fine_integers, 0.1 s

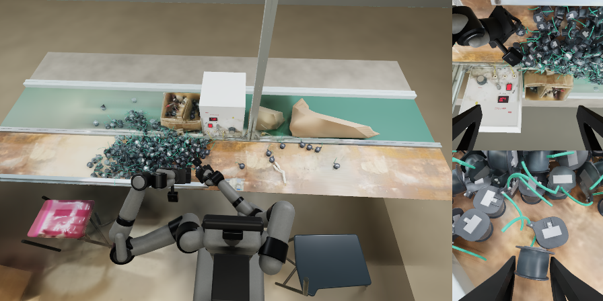R 436 211 35, 44 51 -74, 76 -65 0, 32. L 278 257 347, 56 0 -83, -2 100 -1, 89. Camera -178 6 1326, 51 4 -86, 6 -100 -1
43590,21088,3454,-24297,-11163,-9501,3230,27821,25659,34663,-244,25440,-60,8900

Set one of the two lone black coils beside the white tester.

43477,21160,4977,-24311,-11189,-9423,2551,27821,25659,34663,-244,25440,-60,8899
